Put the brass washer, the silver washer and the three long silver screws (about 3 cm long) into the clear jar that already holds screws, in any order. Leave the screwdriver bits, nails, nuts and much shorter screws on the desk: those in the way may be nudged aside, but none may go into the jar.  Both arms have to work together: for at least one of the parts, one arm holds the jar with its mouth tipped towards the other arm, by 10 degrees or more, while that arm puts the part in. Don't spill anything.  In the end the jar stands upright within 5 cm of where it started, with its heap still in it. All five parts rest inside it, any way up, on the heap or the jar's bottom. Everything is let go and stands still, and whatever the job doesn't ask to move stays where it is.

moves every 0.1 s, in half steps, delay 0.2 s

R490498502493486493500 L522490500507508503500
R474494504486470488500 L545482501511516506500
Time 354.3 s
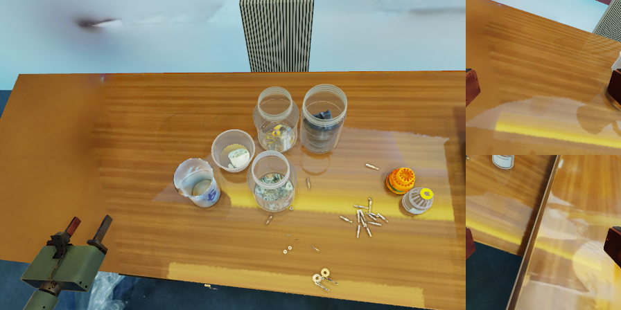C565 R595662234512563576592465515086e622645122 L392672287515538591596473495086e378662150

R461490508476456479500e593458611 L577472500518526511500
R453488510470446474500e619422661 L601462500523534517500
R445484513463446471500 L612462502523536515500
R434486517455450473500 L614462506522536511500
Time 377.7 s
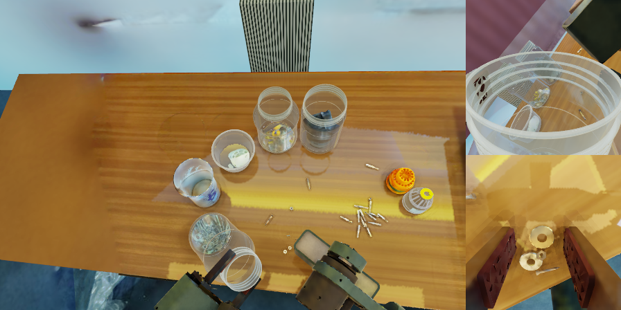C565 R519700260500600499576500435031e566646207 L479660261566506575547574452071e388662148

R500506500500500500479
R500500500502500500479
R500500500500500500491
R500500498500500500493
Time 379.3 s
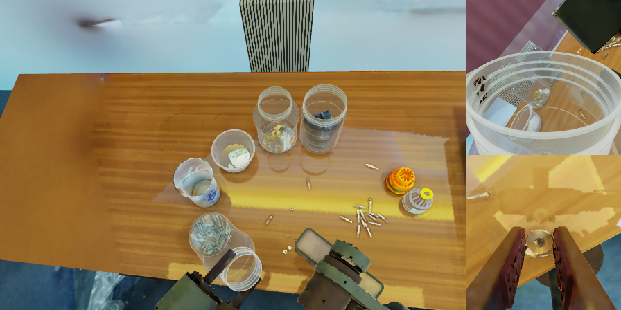C565 R519694260500600500576500435017e566645209 L479660261566506575547574452071e388662148

R485482496505500503490
R471464495509500509490
R450438492515498516490
R437420488520500521490
R429412487522500523490
R427410485524500525490
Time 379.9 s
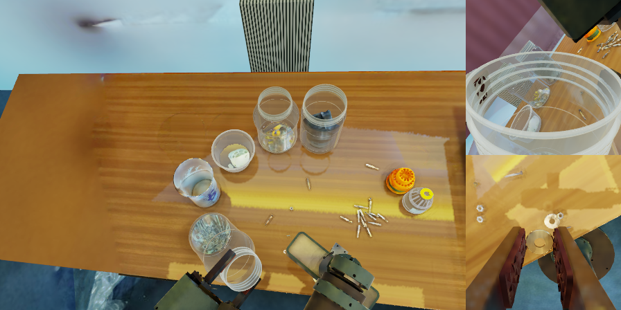C565 R512684259492599509576512436017e564646208 L479660261566506575547574452071e388662148

R425408486524500525490
R425408486524498525490
R425412488522498523490
R425416490522500523490e453496487
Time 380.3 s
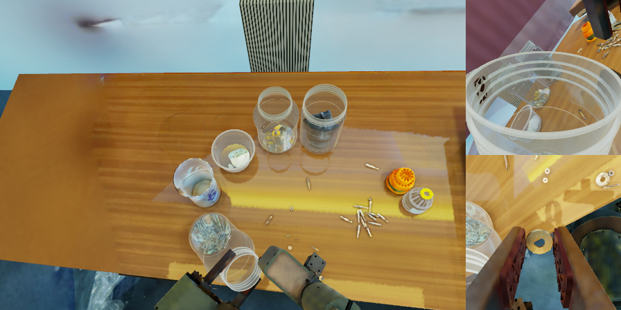C565 R496665257474593526571536440017e559646206 L479660261566506575547574452071e388662148

R440468503515500516490e469504481
R454518515507500509490
R471540519
R478540518
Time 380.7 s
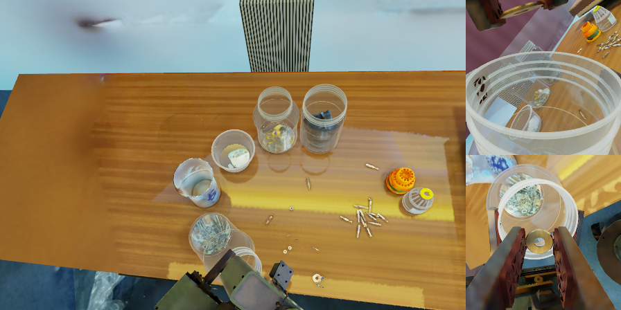C565 R481653256461584537565554446017e552646204 L479660261566506575547574452071e388662148

R482540517
R482540517
R484538517
R484534515
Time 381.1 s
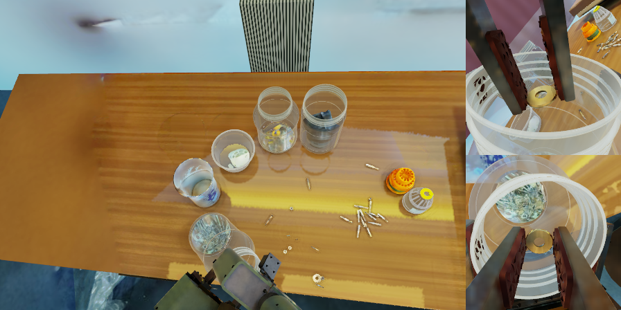C565 R476661260461584538565555447017e552647202 L479660261566506575547574452071e388662148

R491520507500500498514
R498506502500500500507
hold
hold
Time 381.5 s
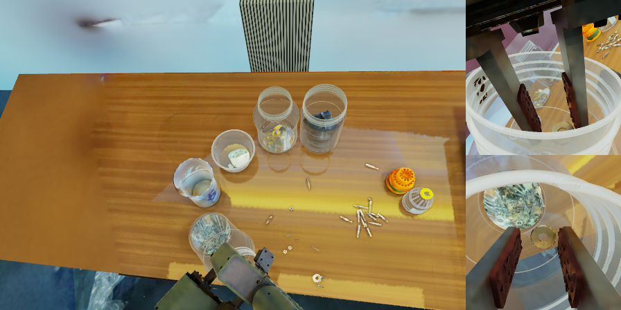C565 R474667263461584538565554446025e552648201 L479660261566506575547574452071e388662148

hold
hold
hold
hold
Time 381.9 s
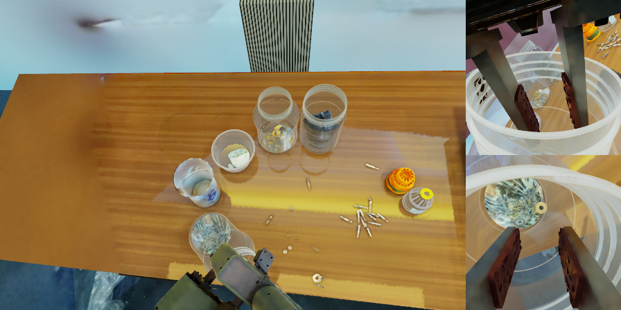C565 R474667262461584538565554446024e552648201 L479660261566506575547574452071e388662148

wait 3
R509480491
R519458481
R525446476
R526440474
R537458478492518499507
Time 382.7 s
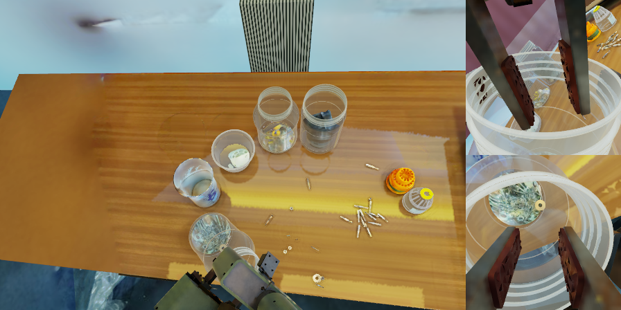C565 R476663260461584538565554446024e552648201 L479660261566506575547574452071e388662148

R548480482484538501507
R545510493480550499496
R541534502478556500493
R541544504476558500504
